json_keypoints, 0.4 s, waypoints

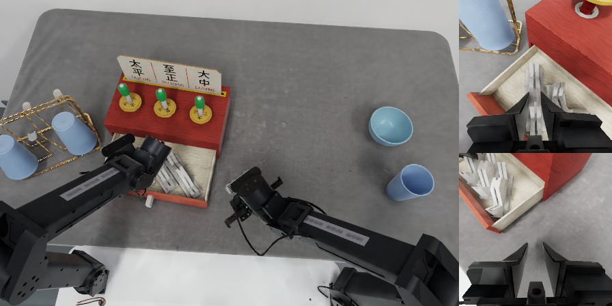R 227 -48 44, 43 38 -82, 65 -76 -1, 30. L 295 244 47, 45 35 -82, 62 -78 1, 20. Camera -1 -8 876, 38 0 -92, 5 -100 2
{"right": {"points": [175.7, -93.3, 142.3, 210.7, -29.3, 43.9, 243.2, -67.0, 43.4]}, "left": {"points": [240.3, 201.8, 145.6, 307.1, 228.3, 47.4, 282.3, 259.6, 47.1]}}

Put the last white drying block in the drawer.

{"right": {"points": [177.5, -93.8, 175.6, 237.6, -26.6, 92.5, 265.9, -68.7, 94.3]}, "left": {"points": [238.4, 204.2, 147.2, 308.6, 227.1, 49.3, 277.2, 267.1, 49.3]}}
